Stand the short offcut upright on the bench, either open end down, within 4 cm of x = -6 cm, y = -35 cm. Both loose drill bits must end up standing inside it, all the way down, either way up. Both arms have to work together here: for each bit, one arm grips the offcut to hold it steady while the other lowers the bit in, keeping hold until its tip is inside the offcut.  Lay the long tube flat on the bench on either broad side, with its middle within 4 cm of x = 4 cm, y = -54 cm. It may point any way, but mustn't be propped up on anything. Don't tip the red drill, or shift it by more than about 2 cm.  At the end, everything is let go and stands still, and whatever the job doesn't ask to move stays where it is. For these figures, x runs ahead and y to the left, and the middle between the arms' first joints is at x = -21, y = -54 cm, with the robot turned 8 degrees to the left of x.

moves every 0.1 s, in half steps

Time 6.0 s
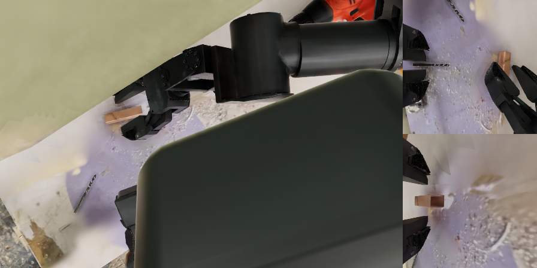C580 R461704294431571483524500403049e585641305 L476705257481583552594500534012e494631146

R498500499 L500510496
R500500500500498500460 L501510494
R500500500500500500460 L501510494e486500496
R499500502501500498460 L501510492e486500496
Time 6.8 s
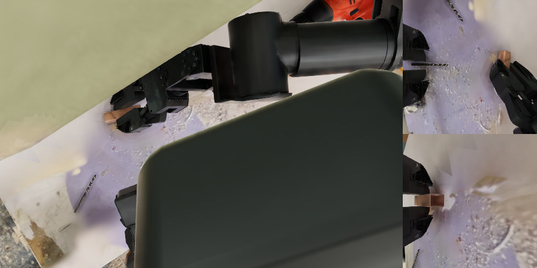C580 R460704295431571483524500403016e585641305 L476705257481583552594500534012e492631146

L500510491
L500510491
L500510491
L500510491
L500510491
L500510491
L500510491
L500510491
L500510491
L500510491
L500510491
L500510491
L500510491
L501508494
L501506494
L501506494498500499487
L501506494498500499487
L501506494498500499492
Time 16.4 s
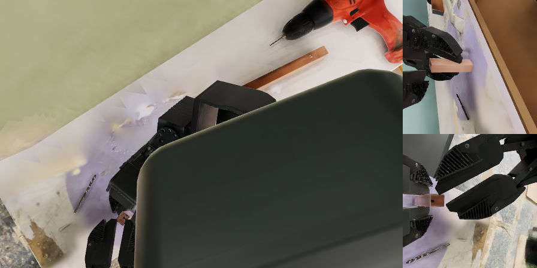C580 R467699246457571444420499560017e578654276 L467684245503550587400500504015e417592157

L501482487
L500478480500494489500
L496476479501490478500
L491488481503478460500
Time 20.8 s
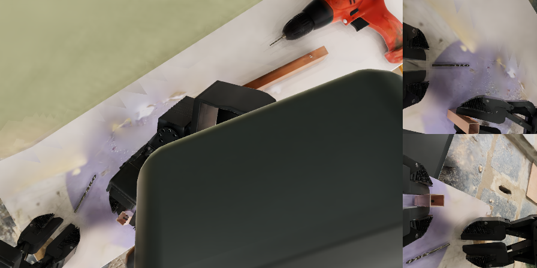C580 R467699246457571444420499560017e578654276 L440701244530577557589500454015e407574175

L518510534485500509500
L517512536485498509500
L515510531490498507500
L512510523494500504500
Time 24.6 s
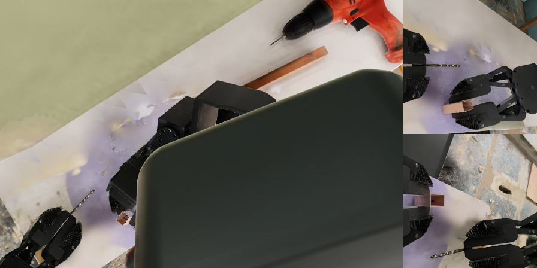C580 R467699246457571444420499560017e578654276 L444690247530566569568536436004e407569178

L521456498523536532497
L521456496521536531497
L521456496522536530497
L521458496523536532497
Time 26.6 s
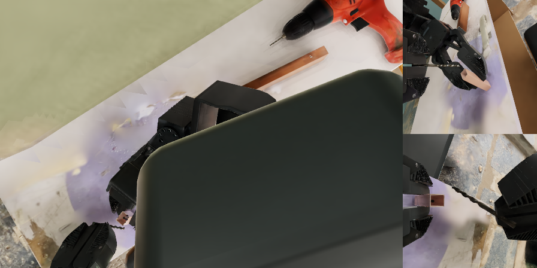C580 R467699246457571444420499560017e578654276 L463667244526560576408539501003e409560180

L526496511525530551497
L524496511523526547497
L521496512521524542497
L517494510514516528497
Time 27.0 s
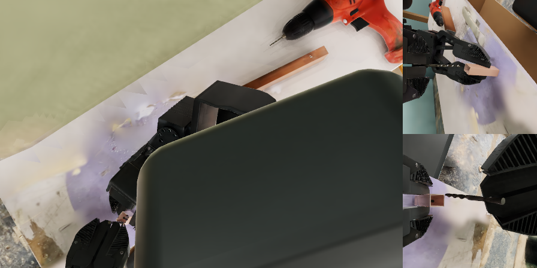C580 R467699246457571444420499560017e578654276 L467667245521556580403506521004e409564174

L509494509510510517497
L506494507506504507497
L502496505
L500498504
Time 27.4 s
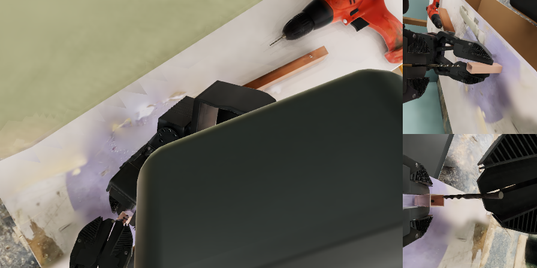C580 R467699246457571444420499560017e578654276 L468666245521555581403501524004e409565173

L500498504
L500498504
L500498504
L501498503
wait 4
L500502500
L500502500
L499508502
L499512502
L500516500
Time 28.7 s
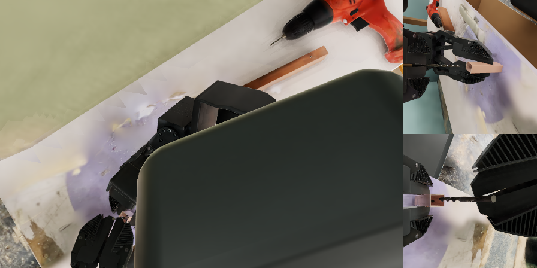C580 R467699246457571444420499560017e578654276 L468667246521554582403500524004e409567172

L500518500
L500518500
L500518500
L501520498
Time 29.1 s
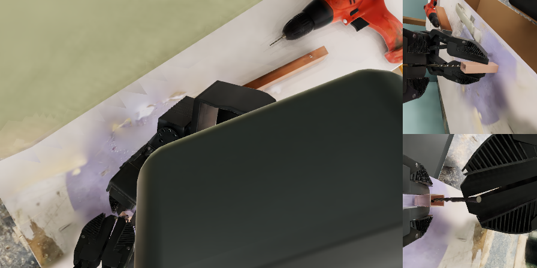C580 R467699246457571444420499560017e578654276 L468670246521554582403500524004e410570170

L501522498
L501524498
L499532493
L498542490
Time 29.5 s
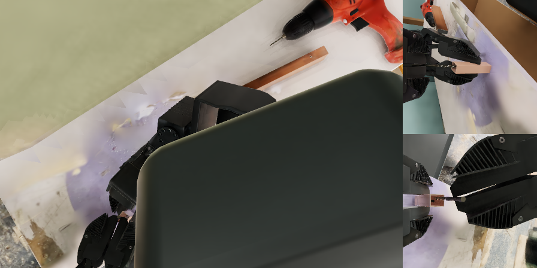C580 R467699246457571444420499560017e578654276 L468674246521554581403500524004e410575168

L502532501
L501532498
L499532497
L499530497
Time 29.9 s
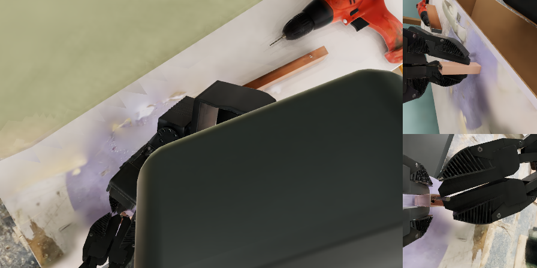C580 R467699246457571444420499560017e578654276 L469681246521554582403500524004e412581164

L500528500
L501518498
L501512498
L501506498
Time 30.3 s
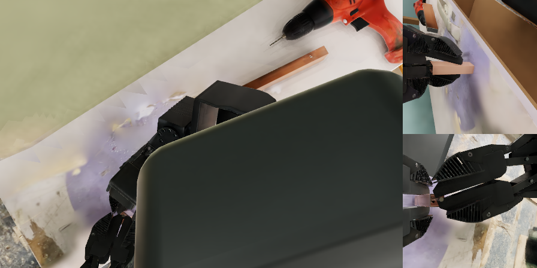C580 R467699246457571444420499560017e578654276 L468684247520554582403500524004e413585162

hold
hold
hold
L501502498498502499521
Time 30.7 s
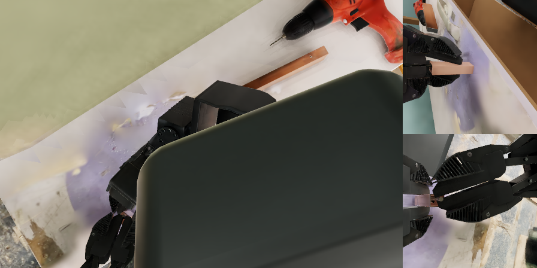C580 R467699246457571444420499560017e578654276 L469684247520554582403500524004e413585162

L501502498498502499521
L498500499500500500517
L500500500500500500507
hold
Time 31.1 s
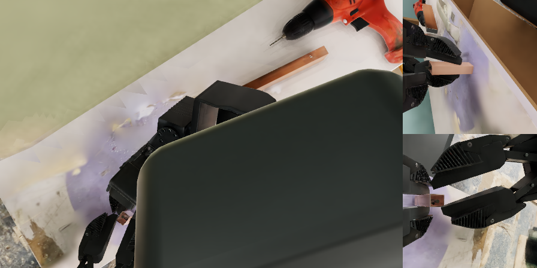C580 R467699246457571444420499560017e578654276 L469685246521554581403501525022e413585162

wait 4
L498498499
L498492490
L497484483
R500500500498500499521e497496521 L494474469
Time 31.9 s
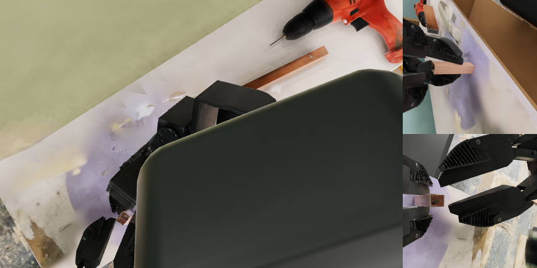C580 R467699245457570443420500560017e578654276 L468682244521554581403501525023e412581164

R500500500498500499521e496496523 L491466461
R501502507503500499519 L491468457
R502500501500500500508 L492470459
R508494506 L495480472
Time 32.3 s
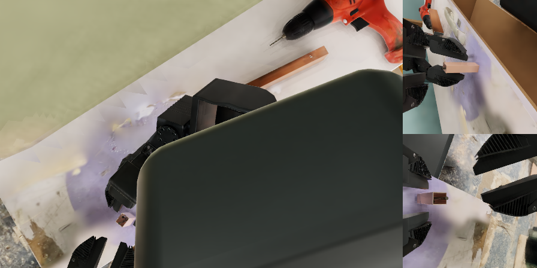C580 R467699246457570444420499560036e579653279 L466676237521554581403501525023e410574168

R515488515496500500500 L497488481
R524480535495502502500e530490531 L499492493
R531476544494502504500e540486533 L499498497
R541470565498508504500
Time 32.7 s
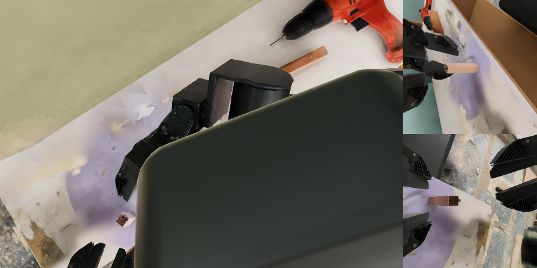C580 R471696251456568441420501560036e583652283 L466675235521555581403501525023e410572170

R552468576498512504500
R571472587499516502500
R584474597500520500500
R592480598502522496500
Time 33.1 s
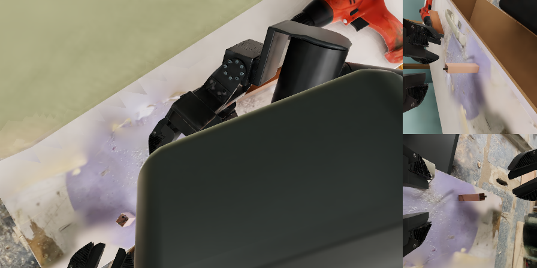C580 R485690268450567445427501568036e600647285 L466675235521555581403501525023e410572170

R597486596503522497500
R601492593504520495500
R606498591505518494500
R606498591505520494500
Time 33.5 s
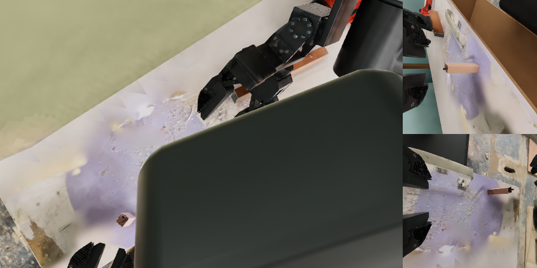C580 R508688288445570455438501578036e621633284 L466675235521555581403501525023e410572170

R608500592505520494500
R608502592505520494500
R610504593505520494500
R598502584504518495500
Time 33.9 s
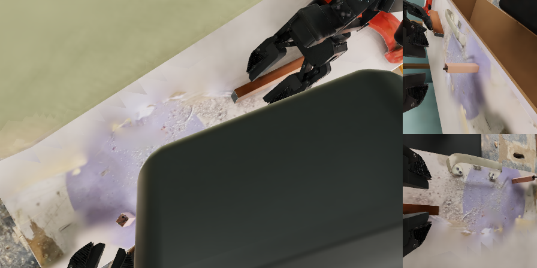C580 R527688304443573464447500585036e633622280 L466675235521555581403501525023e410572170

R589502575502516495500
R560500553502512496500
R536500536501508498500
R513498515
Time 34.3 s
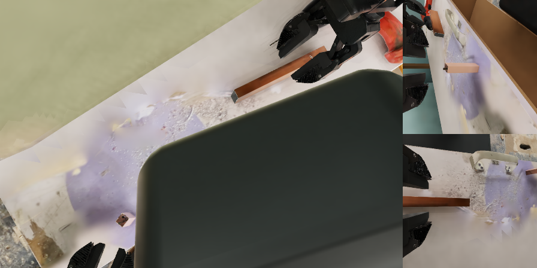C580 R541689315442576470453500588036e637618276 L466675235521555581403501525023e410572170

R502498505
R496498500
R496498500
R496496500
R496498500
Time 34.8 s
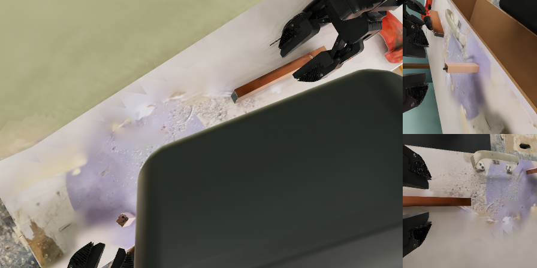C580 R541689315442576470454500589036e637617276 L466675235521555581403501525023e410572170

R497498503
R497498503
hold
hold
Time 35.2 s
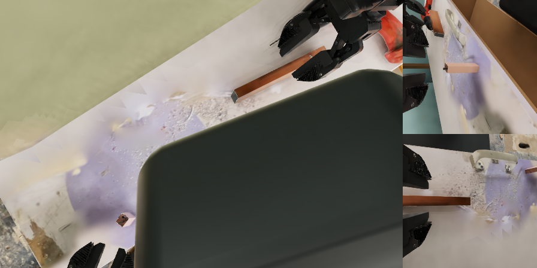C580 R541689315442575470454500589036e637618276 L466675235521555581403501525023e410572170

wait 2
R502504501501500498500
R502508501502502496500
R504518502502502495500
R504524500505500494500
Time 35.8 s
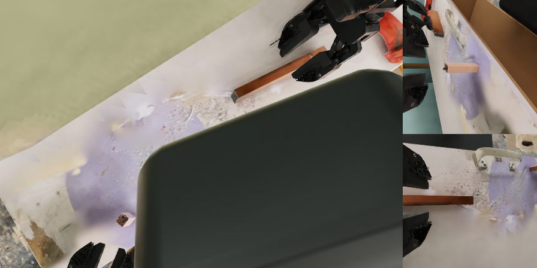C580 R541691316444578471455500589036e637618276 L466675235521555581403501525023e410572170

R504530502503500493500
R504532500502500495500
R504530502
R501526498
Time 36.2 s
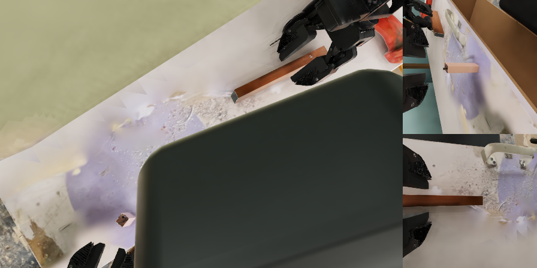C580 R542697316446580473455500589036e637618277 L466675235521555581403501525023e410572170

R500516500
R500510500
R499504502500500500464
R500502500500500500464
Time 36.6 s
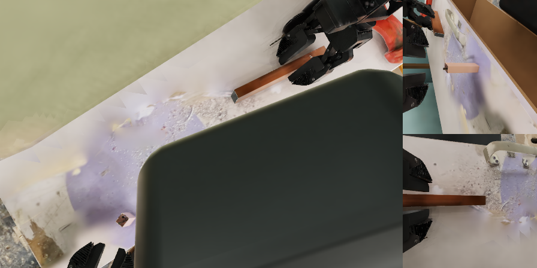C580 R542699316446580473455500589027e636619278 L466675235521555581403501525023e410572170

R500502500500500500474
R500502500500500500483
R501502498500500500483
R501502498500500500482
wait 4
R499494497
R497488497
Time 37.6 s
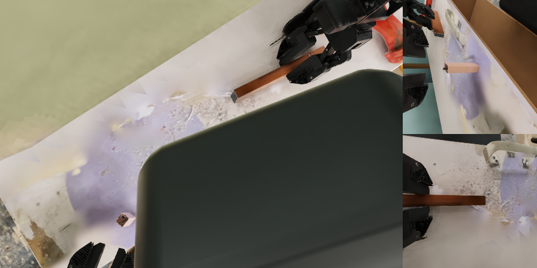C580 R542698316446580473455500589019e636619277 L466675235521555581403501525023e410572170

R486474492504498502490
R473464486508496506490
R450466471519492515490
R436472458530488522490
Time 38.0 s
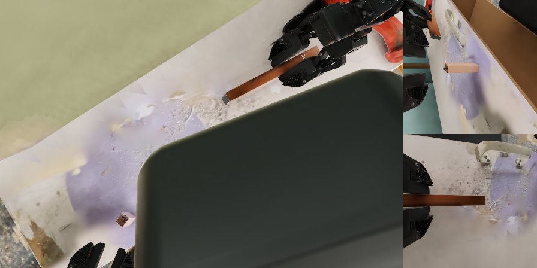C580 R537694314444580478454492588019e637619275 L466675235521555581403501525023e410572170

R416482438538482528490
R407492430544480533490
R400496420545478536490
R403500419545478536490
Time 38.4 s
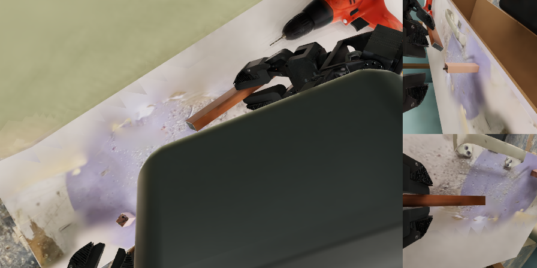C580 R517692301427568497449448569019e637621265 L466675235521555581403501525023e410572170

R414502428536480532490e482526486
R424506440532484527490e478532490
R447514463523490517490
R465518471511492509490
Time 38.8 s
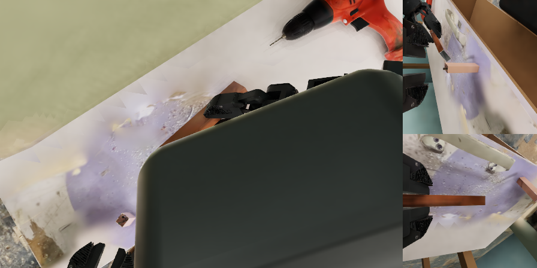C580 R505694291418557502453429552019e633626262 L466675235521555581403501525023e410572170

R482518492505496504490
R487516499
R493512501
R495504502
